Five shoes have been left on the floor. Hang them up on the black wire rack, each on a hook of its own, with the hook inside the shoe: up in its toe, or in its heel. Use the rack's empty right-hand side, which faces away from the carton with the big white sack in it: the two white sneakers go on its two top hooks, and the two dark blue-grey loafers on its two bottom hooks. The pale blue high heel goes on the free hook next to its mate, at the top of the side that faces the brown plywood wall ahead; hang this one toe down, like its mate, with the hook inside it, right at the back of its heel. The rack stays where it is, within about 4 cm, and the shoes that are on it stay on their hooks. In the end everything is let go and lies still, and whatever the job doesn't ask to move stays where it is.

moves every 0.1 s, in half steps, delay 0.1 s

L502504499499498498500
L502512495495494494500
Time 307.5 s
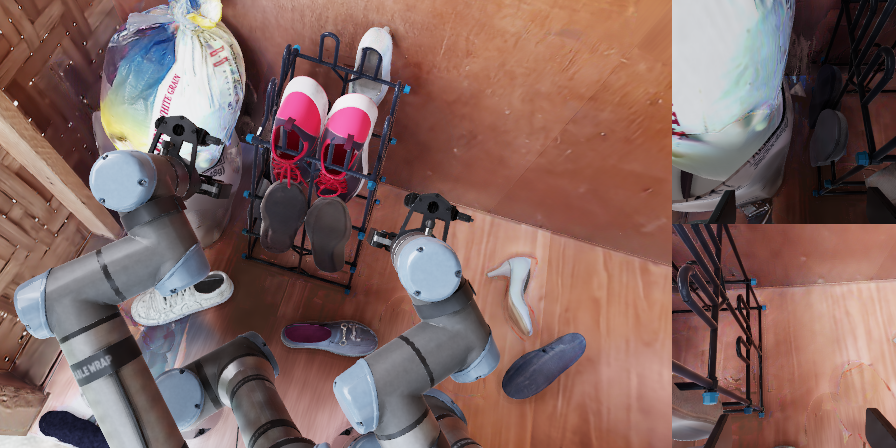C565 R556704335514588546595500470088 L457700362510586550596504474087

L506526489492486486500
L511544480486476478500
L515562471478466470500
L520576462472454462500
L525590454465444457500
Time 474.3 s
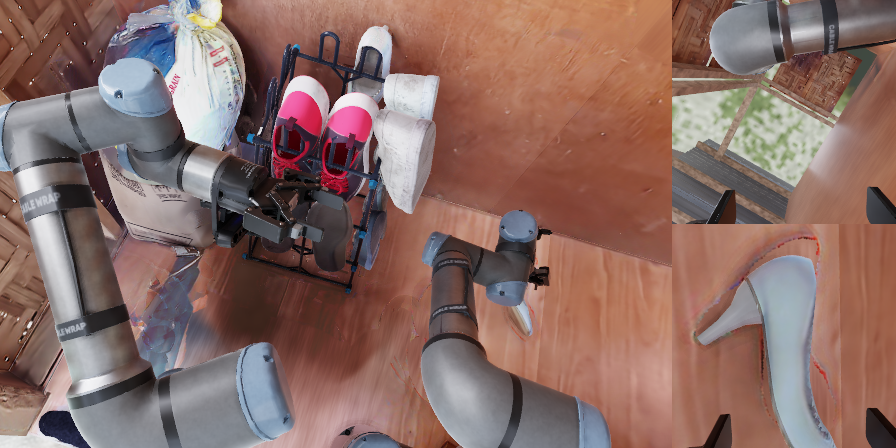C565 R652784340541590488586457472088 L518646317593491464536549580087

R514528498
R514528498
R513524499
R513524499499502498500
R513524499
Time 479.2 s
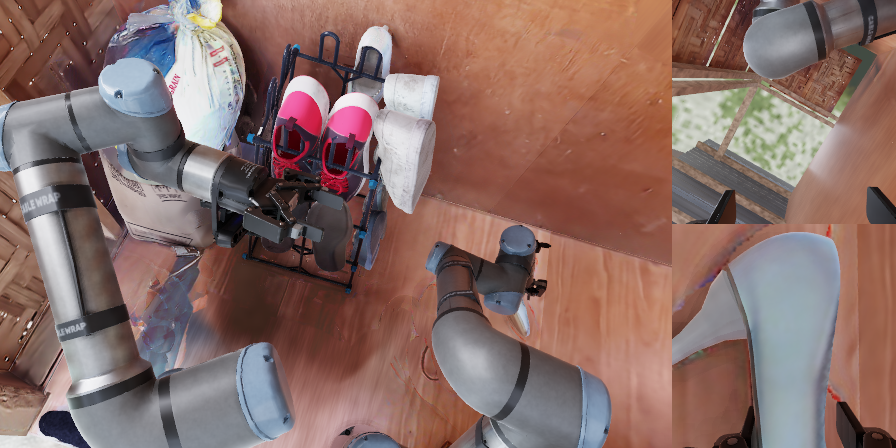C565 R660800338541590486585457470055 L518646317593491464536549580087

R500500500500500500460
R500500500498500501460
R500500500500500500460
R500500500500500500460
hold
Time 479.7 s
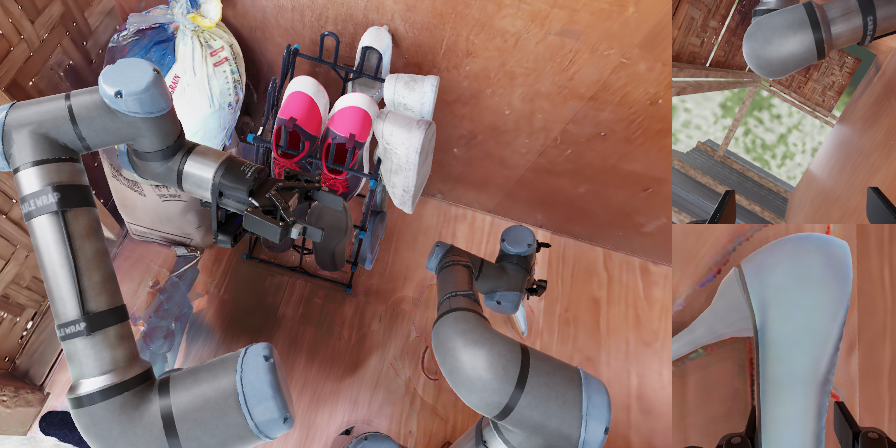C565 R659800338541590486585457470052 L518646317593491464536549580087

hold
R497474499
R497448499
R490404498
R486368498
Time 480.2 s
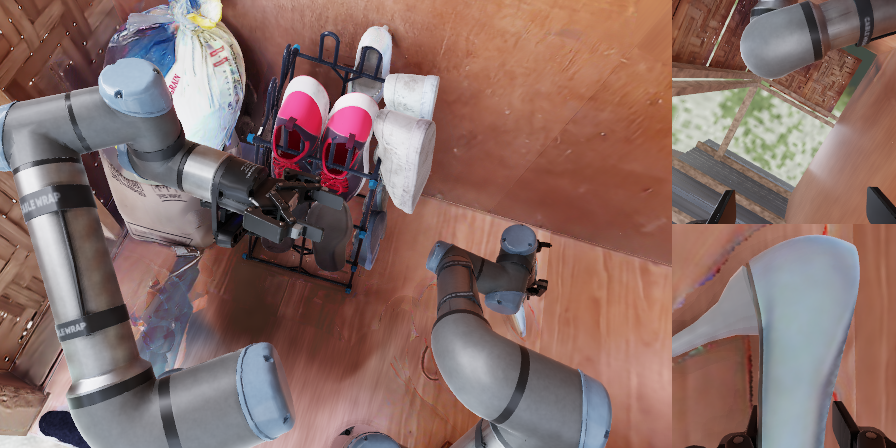C565 R659798338541590486585457470050 L518646317593491464536549580087

R480340496
R477322493
R480358494
R481368493
R482378495
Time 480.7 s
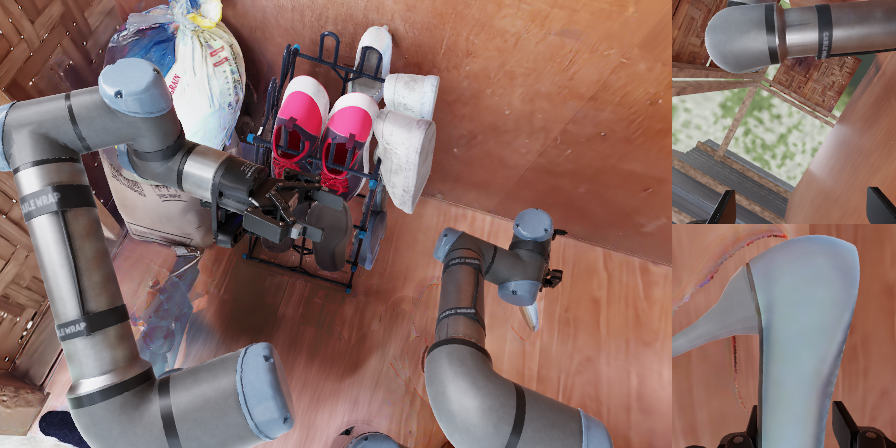C565 R656776338541590486585457470050 L518646317593491464536549580087

R487410495
R492436497
R495462498
R497480499
R500490500
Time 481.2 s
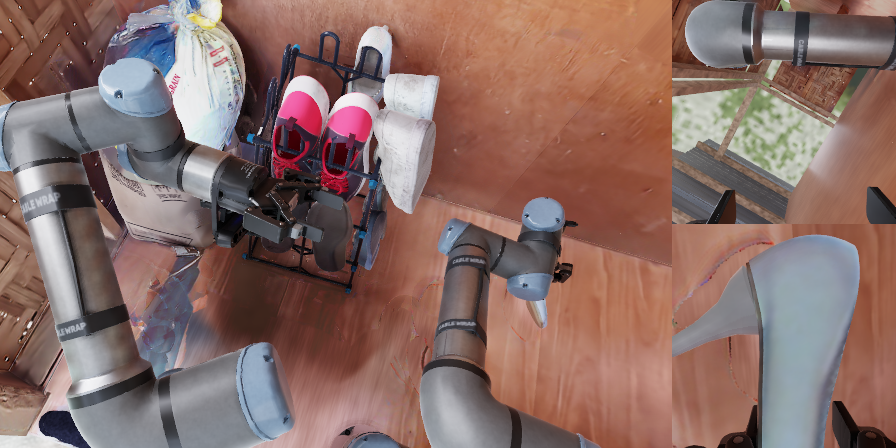C565 R655764337541590486585457470050 L518646317593491464536549580087

R501494502
hold
hold
hold
hold
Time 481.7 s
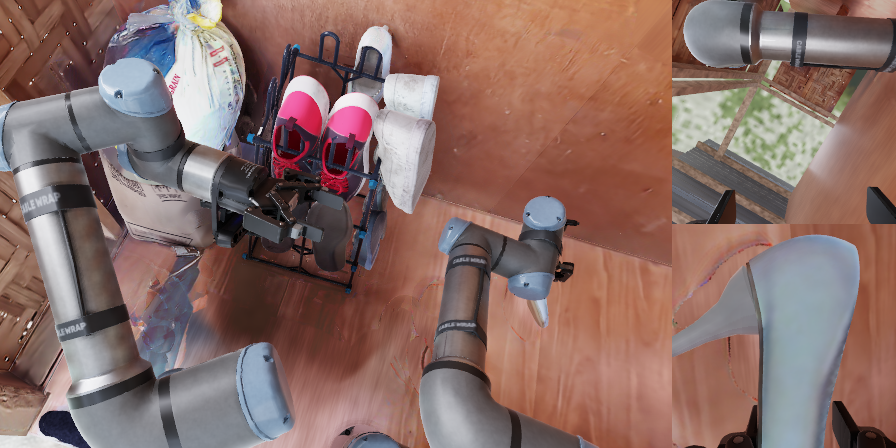C565 R655762337541590486585457470050 L518646317593491464536549580087

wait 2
R479494503497492503490
R425470508490472507490
R347440506481442515490
R265412490470410520490
R294426486473420519490
R255416457466400522490
R237416419462386522490
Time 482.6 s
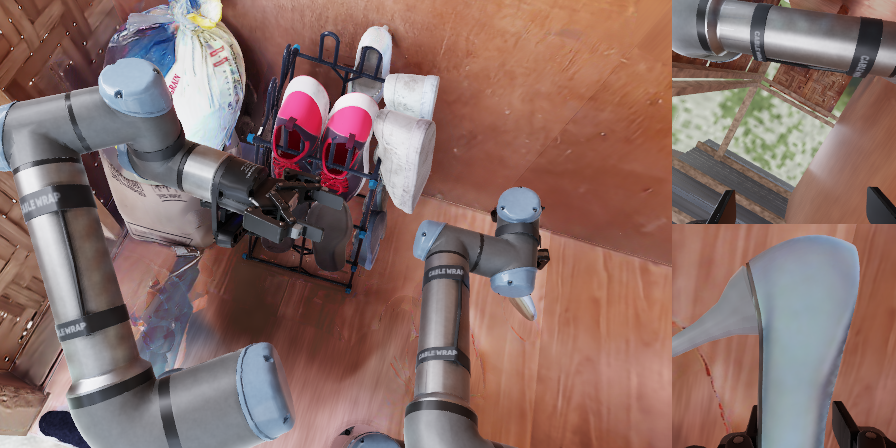C565 R632753338538592490592462501050 L518646317593491464536549580087

R289434426469406518490
R285436393464396518490
R304446373462394517490
R327456365464396516490
R365468381468414512490
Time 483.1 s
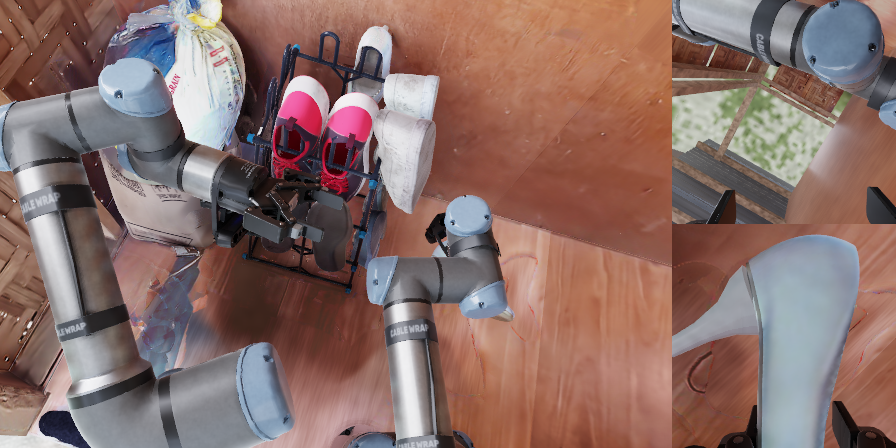C565 R598742325534594492580476555050 L518646317593491464536549580087

R414482412477440508490
R451492445486464504490
R475498469493482503490
R489502485496490502490
R496502491
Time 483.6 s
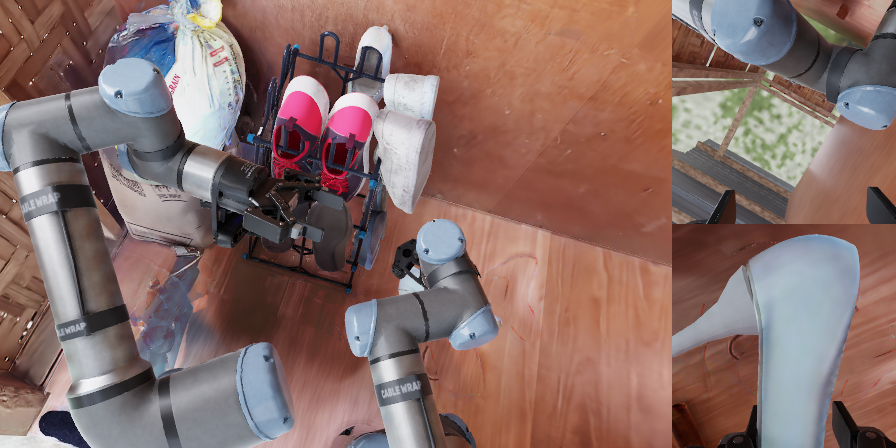C565 R585739313532594492560486579050 L518646317593491464536549580087

R498502495
R498502496
hold
hold
R471484498497490508490
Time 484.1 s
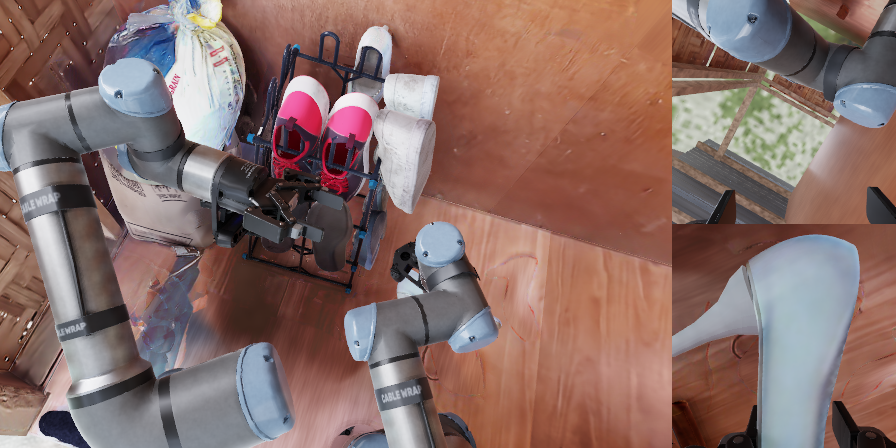C565 R584739312532594492558487580050 L518646317593491464536549580087

R399440486491462524490
R314380452486426546490
R328386455486430542490
R290348409483406554490
R344382421486428542490
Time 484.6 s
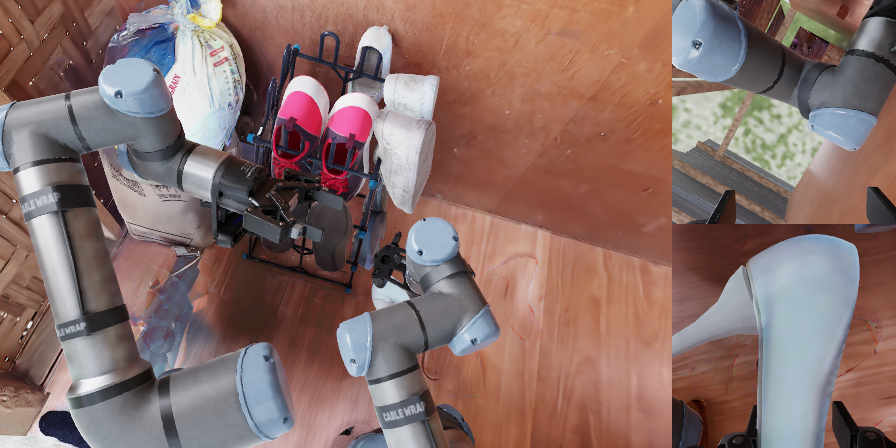C565 R567729309520598493540498592050 L518646317593491464536549580087

R340364388484418547490
R371378389486428542490
R408408412490446531490
R442438439494464520490
R469464466497480512490
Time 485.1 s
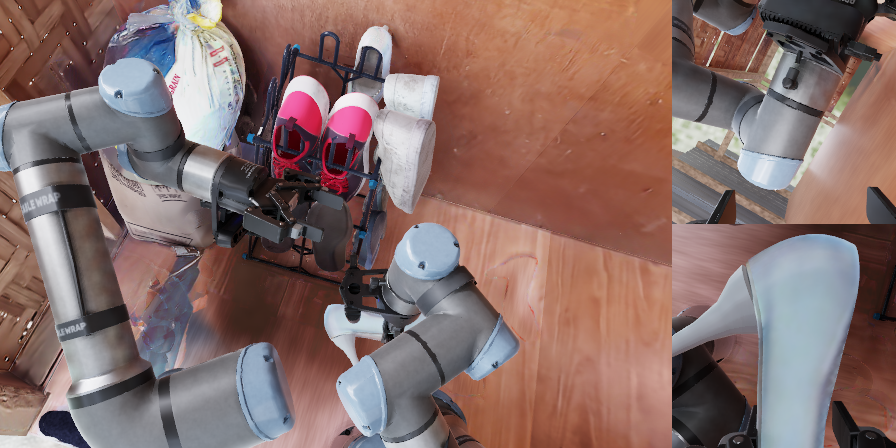C565 R545711294502599490502510599050 L518646317593491464536549580087

R486482484499490507490
R493490494
R497494499
R498496501
hold
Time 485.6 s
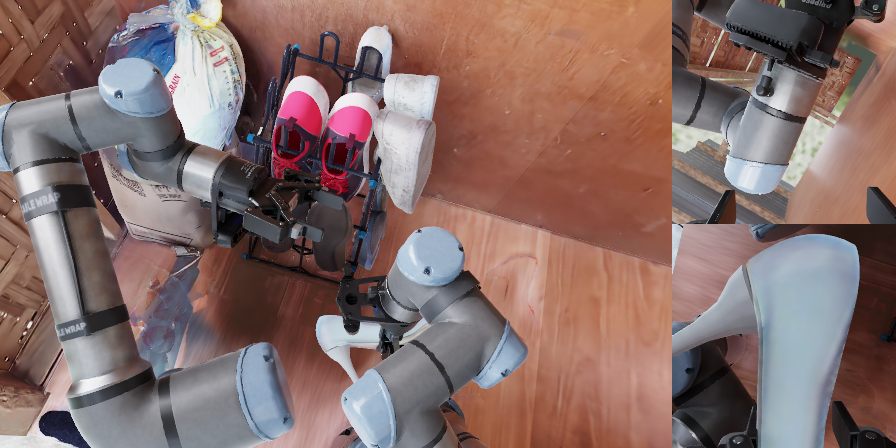C565 R542708291498599488494512599050 L518646317593491464536549580087

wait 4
L497504499497500499500
L493518499490502502500
L483542497481504506500
L473570494468506512500
L465600490455508518500
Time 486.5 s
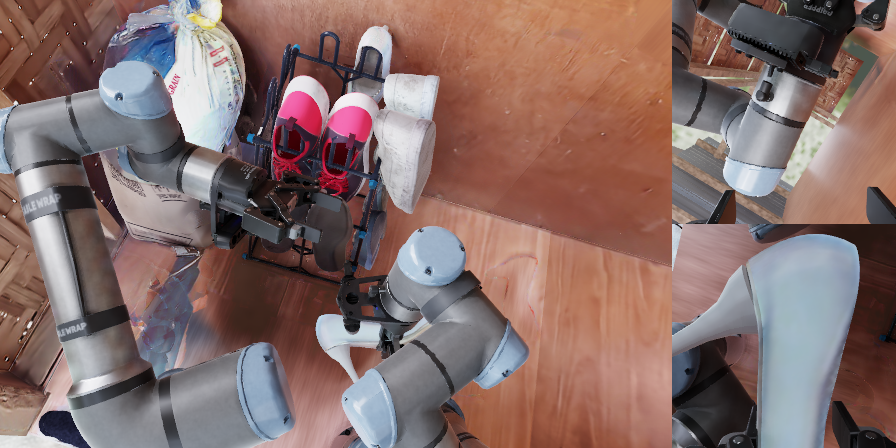C565 R542708291498599489495511599050 L517648317593491463536552578087

L457626482445510523500
L454650475434510530500
L451668465427512533500
L452682456423512535500
L456688447422512535500
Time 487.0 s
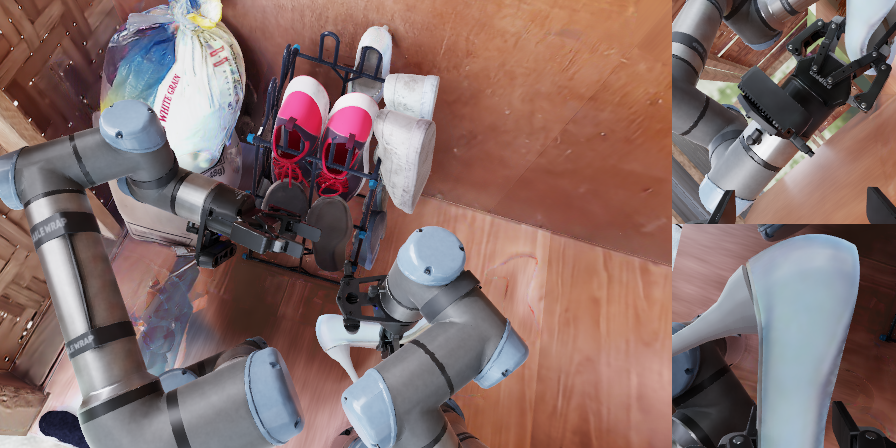C565 R542708291498599489495511599050 L511667315592491461531576557087

L462688440422512537500
L469682437424512536500
L477670436430512534500
L484650439439510530500
L490624448450508525500
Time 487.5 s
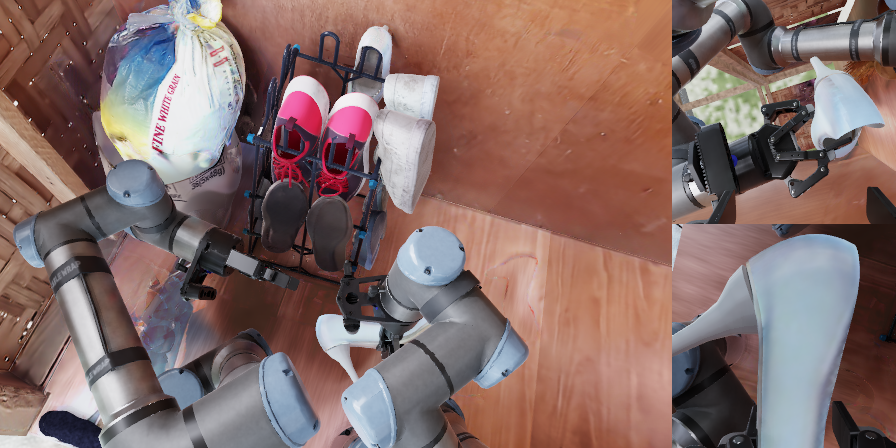C565 R542708291498599489495511599050 L505694306591492459517596520087

L494592459463506519500
L497560473475504513500
L500534485486502508500
L500518491493502503500
L500508496
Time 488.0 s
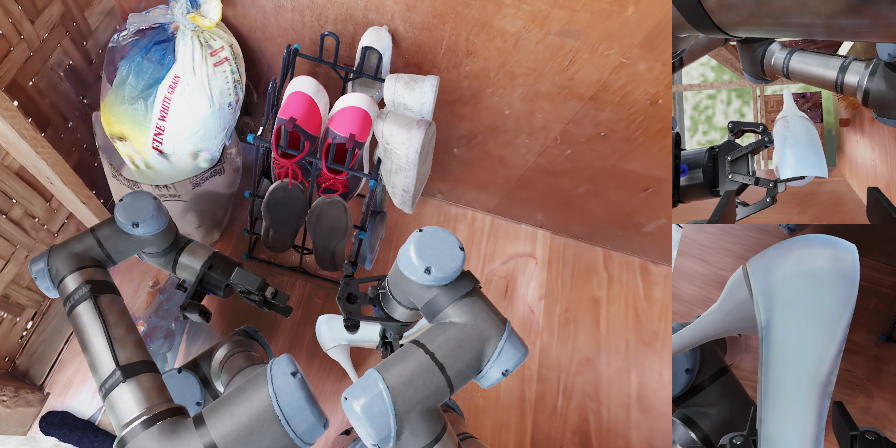C565 R542708291498599489495511599050 L504707300590493457508600501087

L501504497
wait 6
L509498496
L520498491
L531498486499498503500
L538498483
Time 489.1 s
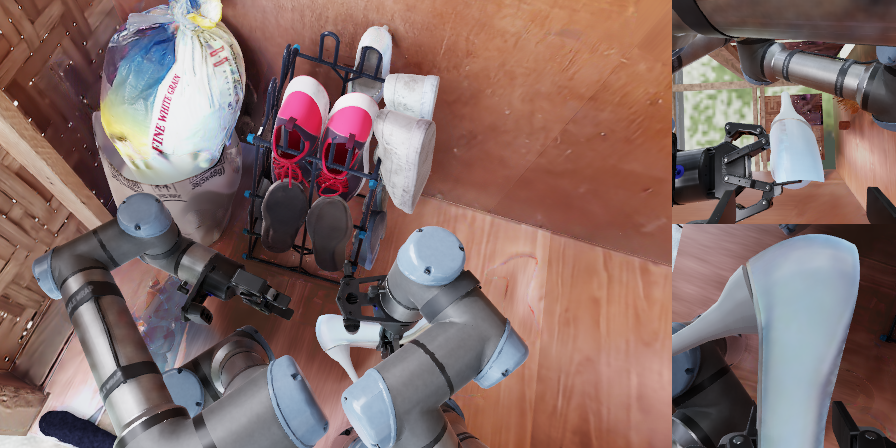C565 R542708291498599489495511599050 L505708300590493457508600500087

L542498481
L544498480
L544496480
L542496481
L535498484
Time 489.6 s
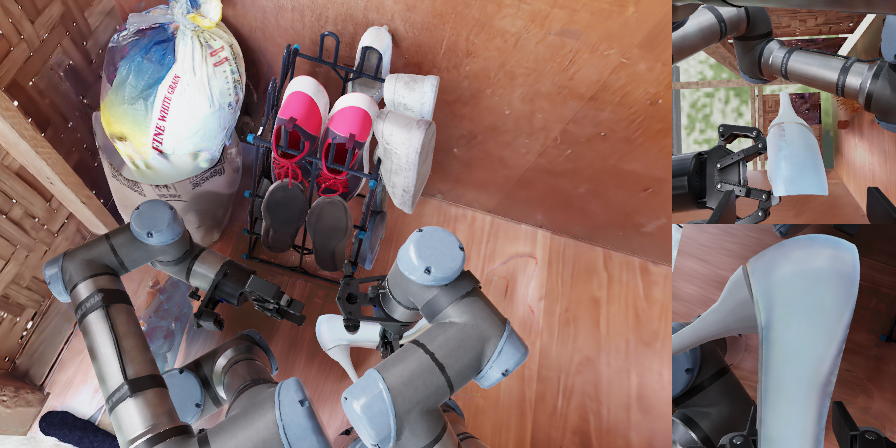C565 R542708291498599489495511599050 L511708297590493457507600500087

L531498486
L529498487
L527498488
L522498490
L520498491
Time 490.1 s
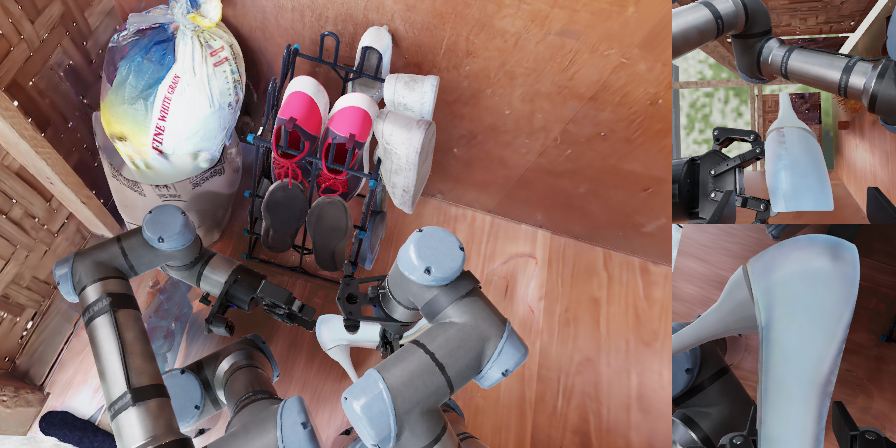C565 R542708291498599489495511599050 L516708295590494457507600500087

L520498491
L520498491
L518498492
L516498493
L515500493
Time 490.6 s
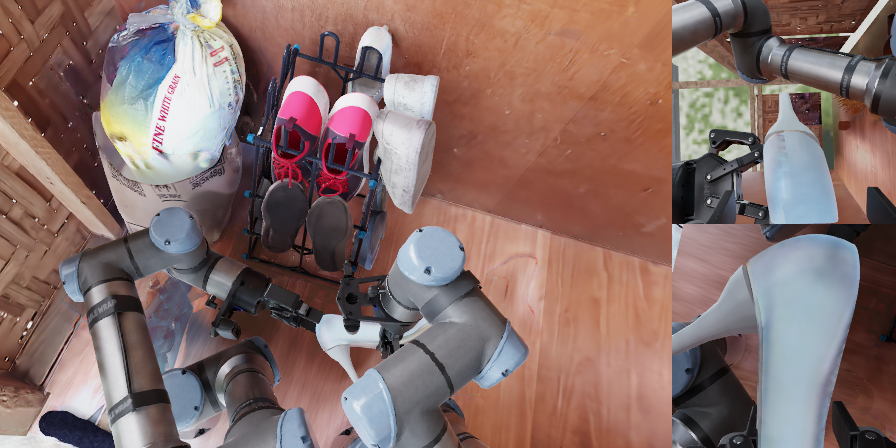C565 R542708291498599489495511599050 L519707293590494457507600500087

L515500493
L513500494
L513498494
L511498495
L511498495
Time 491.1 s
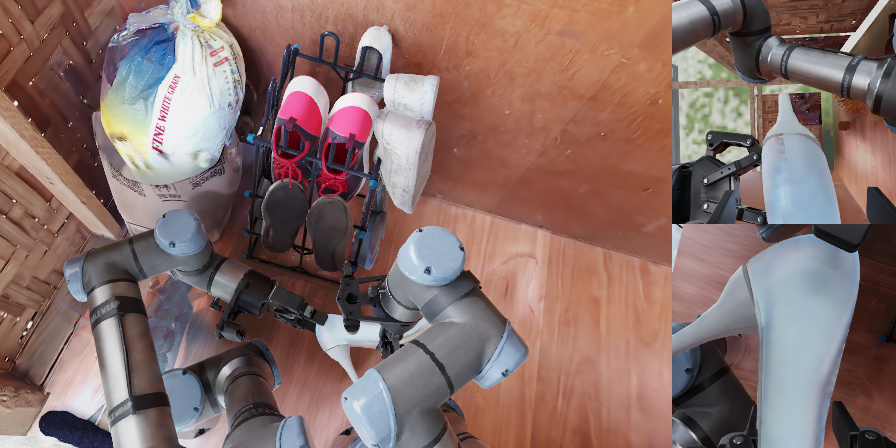C565 R542708291498599489495511599050 L521707292590494457507600500087

L509500496
L509500496
L507500497
L507500497
L507498497
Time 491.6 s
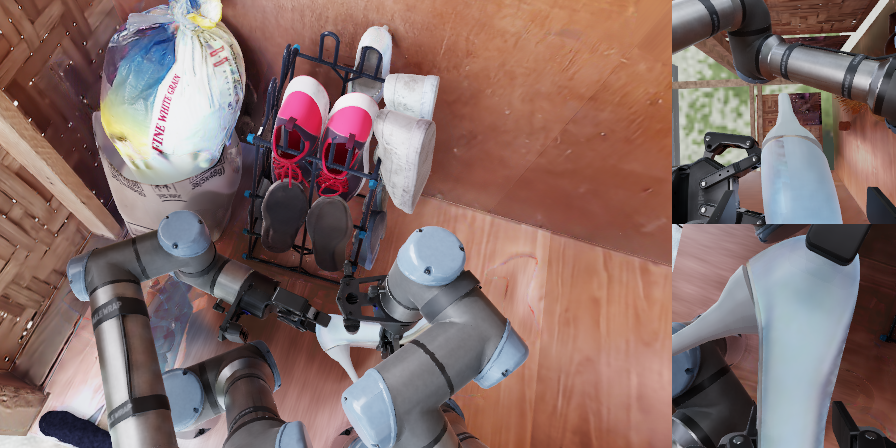C565 R542708291498599489495511599050 L522707292590494457507600500087

L507498497
L507498497
L507500497
L509500496
L509500496
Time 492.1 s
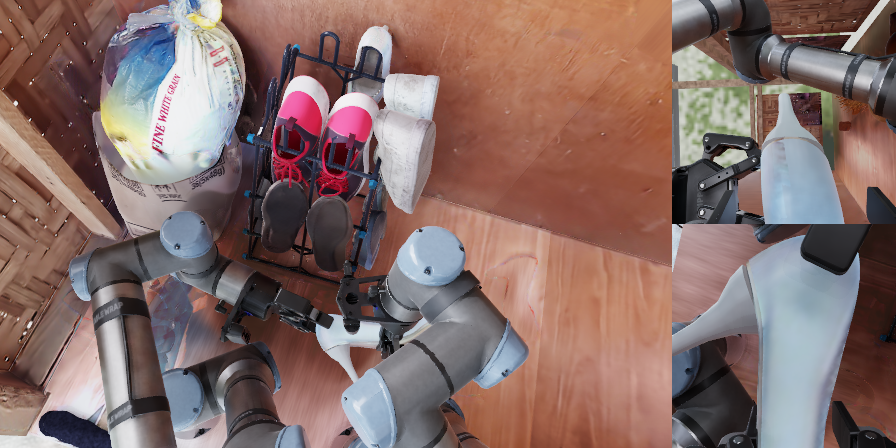C565 R542708291498599489495511599050 L523707291590494457507600500087

L507500497
L505500498500500500460
L504500498500500500460
L502500499500500500460
hold
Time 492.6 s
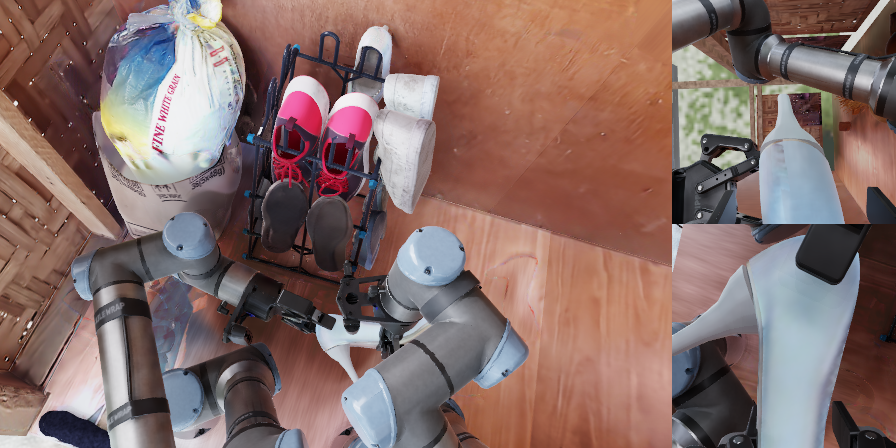C565 R542708291498599489495511599050 L524707291590494457507600500081

L500500500500500500460
L500500500500500500460
L500500500501500502460
L500498500501500502460
L500500500500500500460
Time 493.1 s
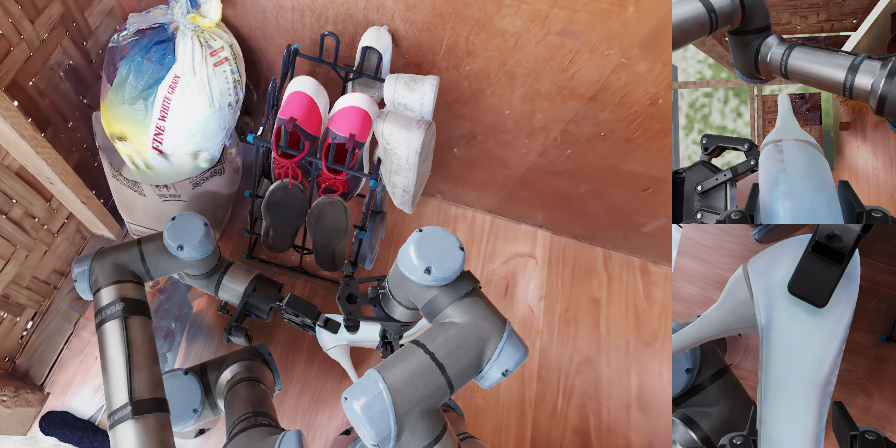C565 R542708291498599489495511599050 L524707291590494457507600500055

hold
hold
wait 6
R500500500500500500538
R500500500500500500538
R500500500500500500538
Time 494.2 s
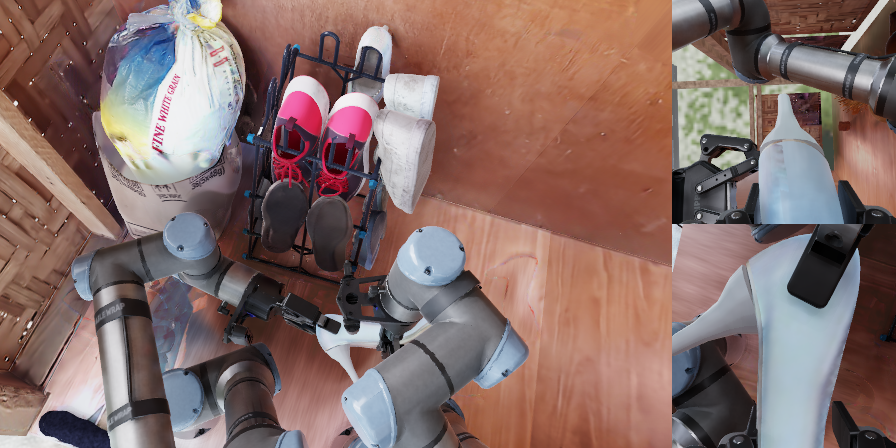C565 R542708291498599489495511599050 L524707291590494457507600500055

R500500500500500500538
R500500500500500500532
R500500500500500500518
hold
hold
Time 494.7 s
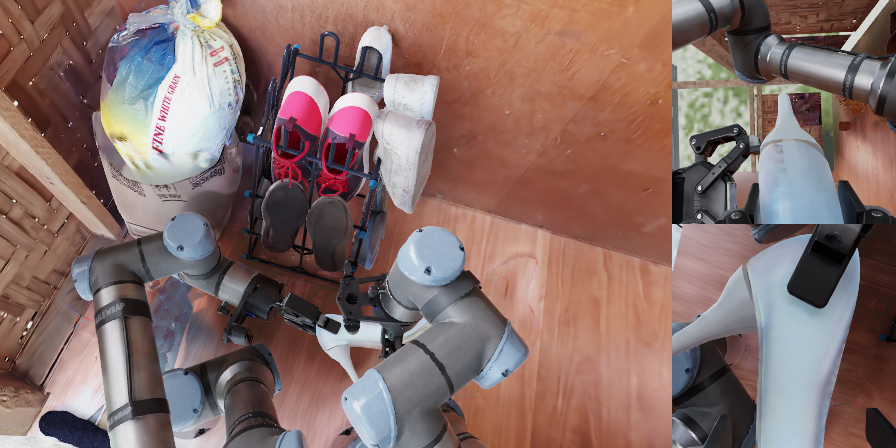C565 R542708291498599489495511599088 L524707291590494457507600500055

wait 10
R501478502
R500458504
R501438506
R501426508
R502418510
R502416510
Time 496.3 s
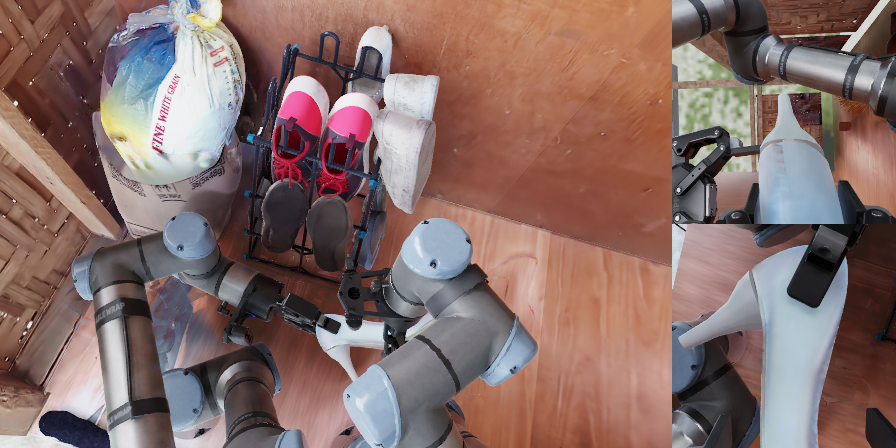C565 R542701292498599489494511599088 L524707291590494457507600500055

R502414510
R502414510
R502412510
R502412510
R502412510
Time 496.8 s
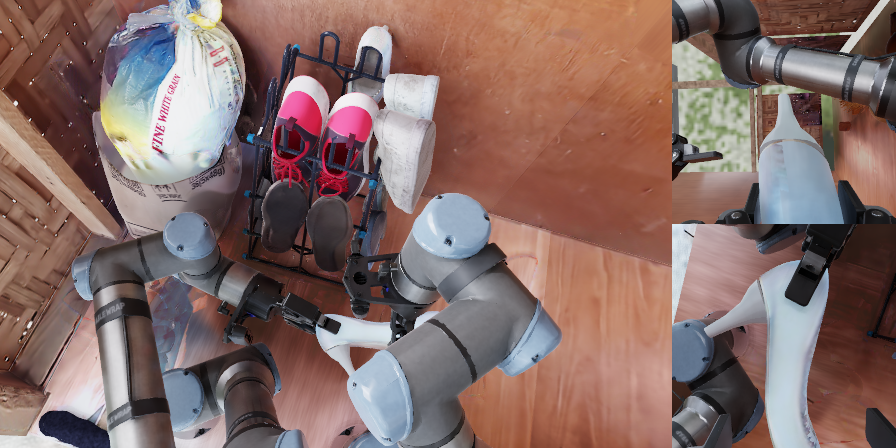C565 R543688294498599489494511599088 L524707291590494457507600500055

R503414512
R503414512
R503414512
R501436508
R501456506
